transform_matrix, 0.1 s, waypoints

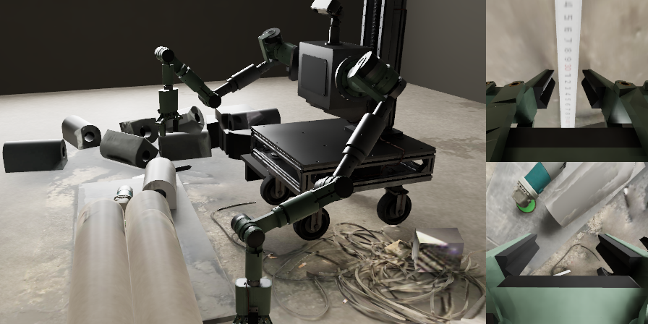R 560 -285 363, 3 2 -100, -76 -65 -4, 75. L 536 647 13, 1 0 -100, 94 -35 1, 39. Camera 938 1676 956, -32 -88 -34, -94 34 0
right matrix: 0.653 -0.756 0.034 0.560 -0.757 -0.653 0.020 -0.285 0.007 -0.038 -0.999 0.363; gripper: 0.075
left matrix: 0.352 0.936 0.009 0.536 0.936 -0.352 -0.004 0.647 0.000 0.010 -1.000 0.013; gripper: 0.039

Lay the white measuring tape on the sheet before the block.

right matrix: 0.663 -0.749 0.014 0.559 -0.749 -0.662 0.027 -0.285 -0.011 -0.028 -1.000 0.360
left matrix: 0.352 0.936 0.009 0.536 0.936 -0.352 -0.007 0.647 -0.003 0.011 -1.000 0.013; gripper: 0.033
